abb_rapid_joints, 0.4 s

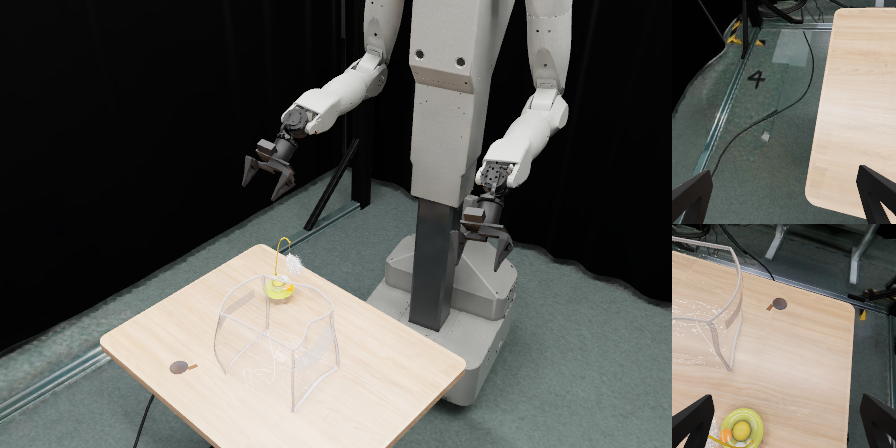R joints 5 -9 -1 99 1 -40 1, 601 -298 359, 80 -9 -60, 0 -99 16, 89. L joints -6 9 0 -96 -1 41 -1, 593 300 331, 76 11 -64, 0 -99 -17, 89. Torso joints -30. Base. Camera 1848 623 1300, -72 -40 -56, -48 87 0
T_ROB_R: MoveAbsJ [5.5,-8.6,-1.0,98.5,1.0,-40.3,0.5], vmax, fine, tool0;
T_ROB_R: g_MoveTo 89.2;
T_ROB_L: MoveAbsJ [-5.7,8.7,0.3,-96.3,-1.0,41.2,-0.6], vmax, fine, tool0;
T_ROB_L: g_MoveTo 89.4;
Set_torso [-30.0];
Set_base [0.0,0.0,0.0];

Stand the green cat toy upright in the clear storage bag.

T_ROB_L: g_MoveTo 89.3;
Set_base [20.1,-0.4,0.9];
